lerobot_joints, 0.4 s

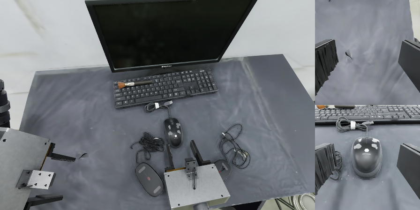R joints 23 64 -29 -47 33 -20 68, 623 -46 69, 40 80 -44, 89 -45 0, 72. L joints -8 90 -45 -102 -52 124 -56, 327 68 159, 18 -17 -97, -68 -74 0, 72. Camera 503 -50 555, 28 32 -91, 81 -59 4
{"right_j1.pos": 22.7, "right_j2.pos": 64.1, "right_j3.pos": -29.3, "right_j4.pos": -47.3, "right_j5.pos": 33.5, "right_j6.pos": -19.7, "right_j7.pos": 68.2, "right_grip.pos": 100, "left_j1.pos": -7.8, "left_j2.pos": 90.4, "left_j3.pos": -44.8, "left_j4.pos": -102.4, "left_j5.pos": -52.0, "left_j6.pos": 124.4, "left_j7.pos": -56.3, "left_grip.pos": 100}

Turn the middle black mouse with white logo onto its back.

{"right_j1.pos": 17.7, "right_j2.pos": 71.5, "right_j3.pos": -29.1, "right_j4.pos": -34.7, "right_j5.pos": 31.8, "right_j6.pos": -24.2, "right_j7.pos": 70.8, "right_grip.pos": 100, "left_j1.pos": -8.0, "left_j2.pos": 90.2, "left_j3.pos": -44.9, "left_j4.pos": -102.2, "left_j5.pos": -52.1, "left_j6.pos": 124.3, "left_j7.pos": -55.9, "left_grip.pos": 100}
